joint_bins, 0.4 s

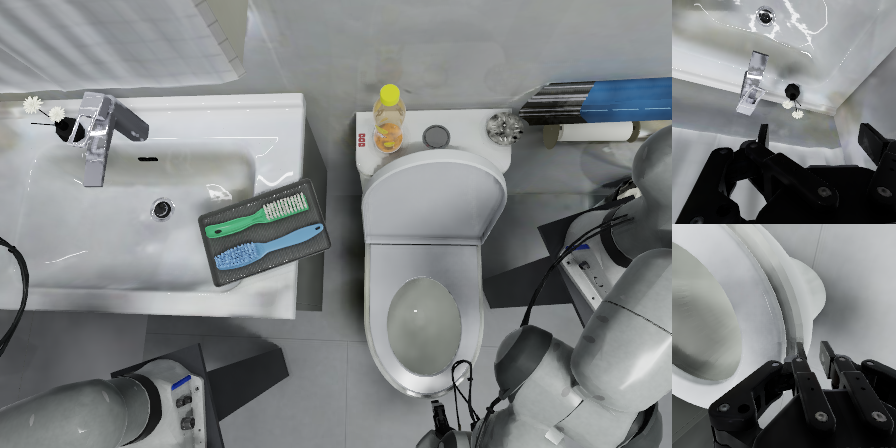R joints 124 99 7 -62 -36 134 77, -280 -70 19, 43 -8 -90, -89 15 -44, 20. L joints 2 -64 8 -160 5 126 7, 352 531 821, 50 1 -86, 0 100 1, 87. Camera 10 -13 1290, 24 3 -97, -31 -94 -11

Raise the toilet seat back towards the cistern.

125 125 124 116 125 138 130 61 128 128 128 128 128 128 128 255
